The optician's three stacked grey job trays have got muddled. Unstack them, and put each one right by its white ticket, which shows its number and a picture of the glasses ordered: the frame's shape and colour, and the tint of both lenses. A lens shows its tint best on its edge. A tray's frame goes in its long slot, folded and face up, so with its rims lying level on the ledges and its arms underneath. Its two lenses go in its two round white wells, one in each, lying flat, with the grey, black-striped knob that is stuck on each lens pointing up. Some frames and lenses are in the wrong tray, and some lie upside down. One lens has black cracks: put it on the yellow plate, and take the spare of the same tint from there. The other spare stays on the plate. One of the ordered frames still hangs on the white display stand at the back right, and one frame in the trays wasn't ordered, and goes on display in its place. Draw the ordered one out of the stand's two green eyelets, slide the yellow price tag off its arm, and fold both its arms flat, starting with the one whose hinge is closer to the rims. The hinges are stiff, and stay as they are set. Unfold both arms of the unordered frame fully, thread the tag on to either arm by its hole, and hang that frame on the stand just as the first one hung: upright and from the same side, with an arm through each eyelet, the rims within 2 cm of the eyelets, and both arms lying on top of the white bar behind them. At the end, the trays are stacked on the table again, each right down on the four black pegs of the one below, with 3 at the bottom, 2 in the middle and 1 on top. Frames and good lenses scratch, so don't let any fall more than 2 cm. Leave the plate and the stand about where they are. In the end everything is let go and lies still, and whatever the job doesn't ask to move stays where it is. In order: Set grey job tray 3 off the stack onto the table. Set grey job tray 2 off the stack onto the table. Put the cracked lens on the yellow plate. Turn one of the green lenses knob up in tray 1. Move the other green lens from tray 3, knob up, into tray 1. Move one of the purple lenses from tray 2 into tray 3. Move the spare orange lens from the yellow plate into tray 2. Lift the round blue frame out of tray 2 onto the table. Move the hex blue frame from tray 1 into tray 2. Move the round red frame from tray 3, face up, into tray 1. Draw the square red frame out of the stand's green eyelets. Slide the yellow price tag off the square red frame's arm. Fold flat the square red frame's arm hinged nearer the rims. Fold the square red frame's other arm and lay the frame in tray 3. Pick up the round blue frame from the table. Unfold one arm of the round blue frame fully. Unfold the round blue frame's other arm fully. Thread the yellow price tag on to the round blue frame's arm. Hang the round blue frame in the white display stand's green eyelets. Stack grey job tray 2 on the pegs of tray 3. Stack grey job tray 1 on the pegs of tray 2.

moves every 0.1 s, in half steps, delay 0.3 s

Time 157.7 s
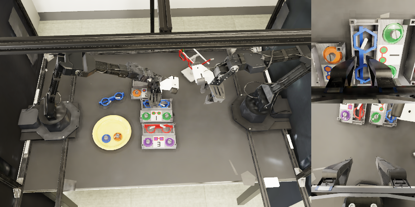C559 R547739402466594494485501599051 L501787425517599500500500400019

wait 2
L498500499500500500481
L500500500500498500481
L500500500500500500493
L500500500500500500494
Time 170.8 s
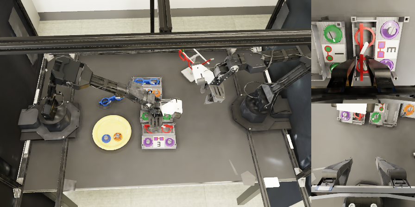C559 R547739402466594494485501599051 L502781392517599500501500400017

hold
hold
hold
hold
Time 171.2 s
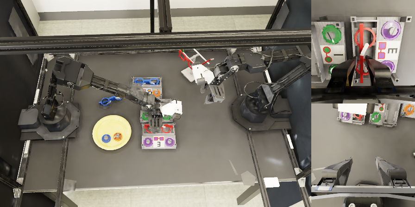C559 R547739402466594494485501599051 L502783392517599500501500400017

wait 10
R500500500500500500512 L500500500500500500484
R500500500502500501512 L500500500500500500484
R500500500500500500507 L500500500500500500495
L500500500500500500495
L500500500500500500495
hold
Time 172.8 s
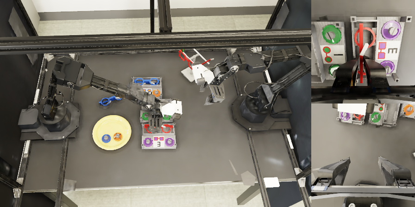C559 R547739402466594494485501599062 L502783392517599500501500400006

L507480498499500496495
L513458498498500493495
R494500504499502510500 L513438498498500493495
R487498508497504522500 L513418498499500491495
R480500508495504532500 L504412508500498487495
R474496508494504540500 L499412515498498482495
R472496507494504542500 L499420516497498471495
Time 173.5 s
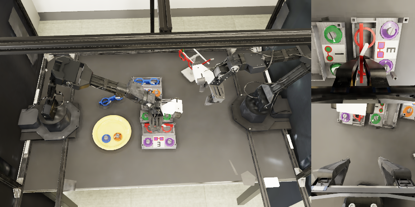C559 R546739402462592493485501599062 L502779392517599500501500400006

R470496507493504544500 L496432518497498461495
R468498508495504545500 L497438514497500454495
R468498506495504545500 L500440513496500452495
R468500506496502543500 L498446512496500452495
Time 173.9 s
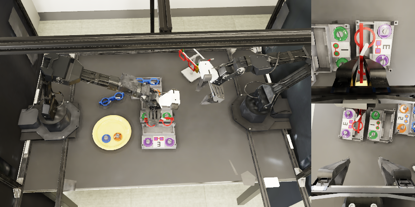C559 R542738403441580491487501599062 L502767393528596499502498400006

R466500507496504543500 L500448513498500451495
R463508508494504540500 L497450514498500451495
R463514504495504539500 L497452514500500451495
R461514508496504537500 L497452514500500451495
